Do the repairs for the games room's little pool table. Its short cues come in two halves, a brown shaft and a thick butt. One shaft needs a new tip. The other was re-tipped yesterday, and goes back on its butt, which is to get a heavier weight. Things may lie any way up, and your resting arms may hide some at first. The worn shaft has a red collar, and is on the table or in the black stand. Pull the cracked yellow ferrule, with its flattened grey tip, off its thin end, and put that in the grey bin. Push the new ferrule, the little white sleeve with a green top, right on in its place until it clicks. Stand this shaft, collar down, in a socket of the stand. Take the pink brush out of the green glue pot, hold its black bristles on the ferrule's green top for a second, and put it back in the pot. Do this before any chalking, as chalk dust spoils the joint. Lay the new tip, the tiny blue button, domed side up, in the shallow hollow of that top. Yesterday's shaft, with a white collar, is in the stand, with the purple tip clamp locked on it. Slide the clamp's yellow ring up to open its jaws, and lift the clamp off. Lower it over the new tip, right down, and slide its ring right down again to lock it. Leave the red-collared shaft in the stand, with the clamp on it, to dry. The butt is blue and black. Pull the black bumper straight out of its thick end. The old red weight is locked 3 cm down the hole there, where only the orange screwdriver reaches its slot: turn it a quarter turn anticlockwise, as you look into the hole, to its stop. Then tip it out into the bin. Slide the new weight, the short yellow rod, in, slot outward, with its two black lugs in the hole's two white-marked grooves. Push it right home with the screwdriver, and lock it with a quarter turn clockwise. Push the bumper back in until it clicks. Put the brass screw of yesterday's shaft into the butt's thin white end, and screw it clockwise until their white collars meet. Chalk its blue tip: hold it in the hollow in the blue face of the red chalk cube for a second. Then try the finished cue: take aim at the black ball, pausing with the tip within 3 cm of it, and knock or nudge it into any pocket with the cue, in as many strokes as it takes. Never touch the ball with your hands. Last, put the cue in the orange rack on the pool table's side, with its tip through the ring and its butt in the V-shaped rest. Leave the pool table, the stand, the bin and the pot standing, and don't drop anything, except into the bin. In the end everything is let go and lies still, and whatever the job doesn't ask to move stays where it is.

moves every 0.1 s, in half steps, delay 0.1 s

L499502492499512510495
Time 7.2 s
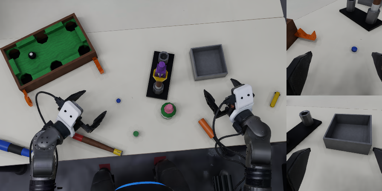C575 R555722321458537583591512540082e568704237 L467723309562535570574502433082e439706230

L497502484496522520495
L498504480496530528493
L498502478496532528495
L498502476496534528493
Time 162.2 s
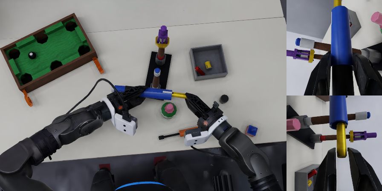C575 R529704308435517574499402522012e578692231 L504706311585522548500591458028e432679261

R505498490 L504496498
R509500491
R511500493
R510500495 L496502504
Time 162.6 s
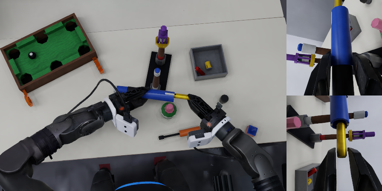C575 R530703306433517572498402522012e578690231 L506705310587520545500591458028e432679261

R512500499 L489504509502494504490
R510502501 L487506511502492504490
R506502503 L489506509502494504490
L491504507
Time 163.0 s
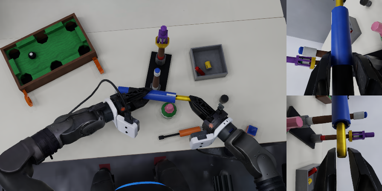C575 R531703306433517572498402522012e579690230 L506705310586521546500591459028e432679261

L494504505
L496504504
L498502502
hold
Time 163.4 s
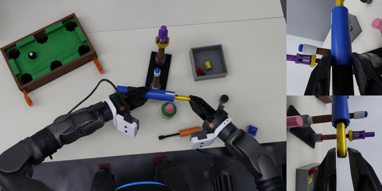C575 R531704306433518572498402522012e579690230 L505705311586521547500591459028e432679261

hold
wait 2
R494498499496498498490
R488496501490498497490
R488496499492498497490
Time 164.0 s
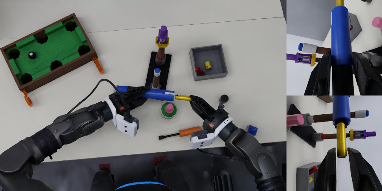C575 R531704306433521572496403524013e579689231 L505705311585521547500591459028e432679261

R484496499
R482500498
R484500499
R484502499
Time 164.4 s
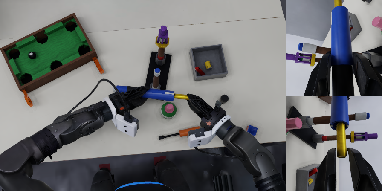C575 R529703307434522571495404526013e579689232 L505705311585522547499591459028e432679261

R480500498
R484500499
R488500497
R492500497
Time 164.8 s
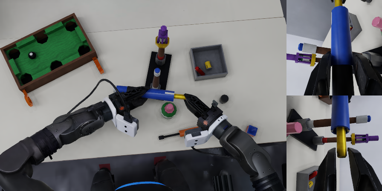C575 R528703307434522571495404526013e579690233 L505705311585522547499591459028e432679261

R494500497
R494498497
R494498497
R494498497
R496500498
hold
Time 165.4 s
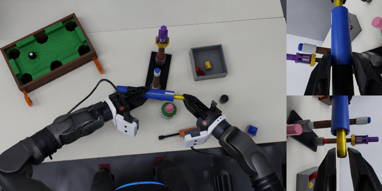C575 R527703307433522571495404526013e578691233 L505705311585522547499591459028e432679261

hold
hold
R492500501498502502490
R486502503498504504490
R484502505496506504490
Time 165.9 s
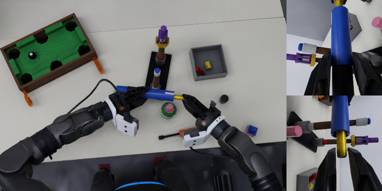C575 R526704307433522571497404526013e578691233 L505705311585521547500591459028e432679261

R486504505496506502490
R488502503
R492502499
hold
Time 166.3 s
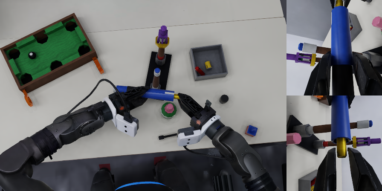C575 R524704307435523573498404528013e577694233 L505705311585522547500591459028e432679261

R494500501
R488500503
R486500503
R492500501
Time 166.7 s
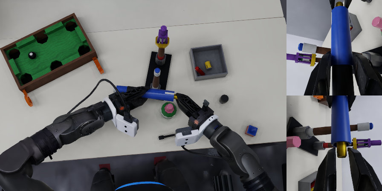C575 R522704308435523572498404529013e576694234 L505705311585522547500591459028e432679261

hold
hold
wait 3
R500500500500500500514
R500500500500500500513
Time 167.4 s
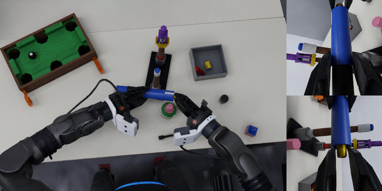C575 R522704308435523573498404529014e576695234 L505705311585522547499591459028e432679261

R500500500500500500510
hold
hold
hold
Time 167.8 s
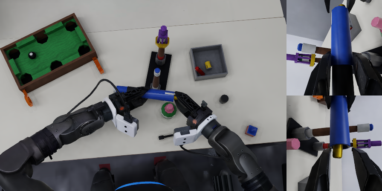C575 R522704308435523573499404528024e577694233 L505705311586522547499591459028e432679261

hold
R523498490
R548496482
R560496483488500501500
R553496491476500500500
R543502490462498501505
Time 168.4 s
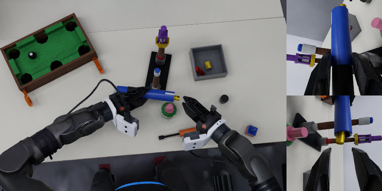C575 R529704304434528570497406534024e579688231 L505705310586522547499591459028e432679261

R541508487456496500505
R540518483452496502506
R538522483452496502500
R534530481452496502506
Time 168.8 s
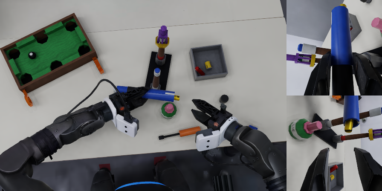C575 R534707300431546557494419558032e583680232 L505705310586522547499591459028e432679261

R534534479452494502500
R530542475451494504506
R528546472451494504500
R523552470451492504500
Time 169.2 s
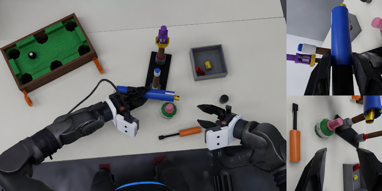C575 R538713296428558538490437577039e583677236 L505705311586522547499591459028e432679261

R519556469452490502500
R513558471454490502500
R510554473457492504500
R508546477466494503500
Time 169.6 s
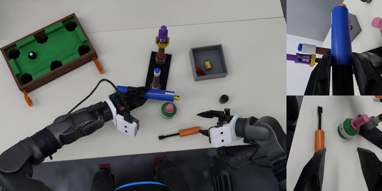C575 R539722291424564516483458589039e583680241 L505705311586522547499591459028e432679261

R509530485478500500500
R505522490482500500500
R503518494484500501500
R502520498484500501500
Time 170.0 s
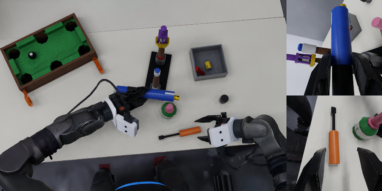C575 R538726289423564506480468593039e581684243 L505705311586522547499591459028e432679261

R502520496484500501500
R502518496484500501500
R502516496484500501500
R502516496486500501500
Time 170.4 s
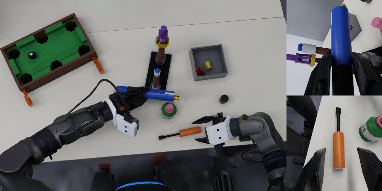C575 R537729287423563499478475594039e580686245 L505705311586522547499591459028e432679261

R504510498490502501500
R508506501494504499500
R508500503
R508500505
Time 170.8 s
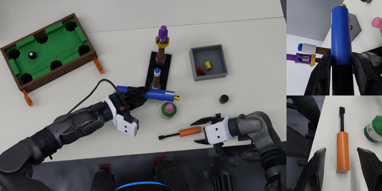C575 R537730287422563496477478595039e579687246 L505705311586522547499591459028e432679261

R508500505
R508500505
R506500503
R504500502
hold
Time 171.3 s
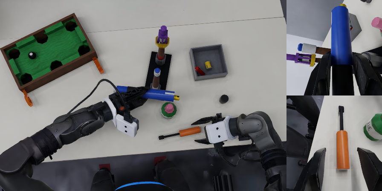C575 R537730287422563496479479595039e579687247 L505705311586522547499591459028e432679261

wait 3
R490508505
R479516508
R473524506
R476526498
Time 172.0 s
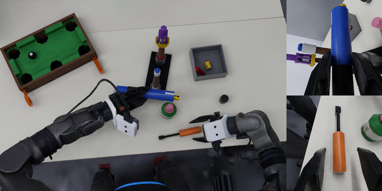C575 R535732289422562497479479595039e578689247 L505705311586522547499591459028e432679261

R476524496
R474522496
R480514496500500500460
R488508497500500500460
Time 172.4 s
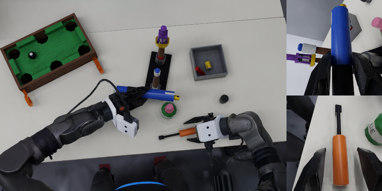C575 R532735289422563498480479596025e577691248 L505705311586522547499591459028e432679261

R494504497500498500475
R494504496500498500480
R496504496500498500480
R496502496500498500480
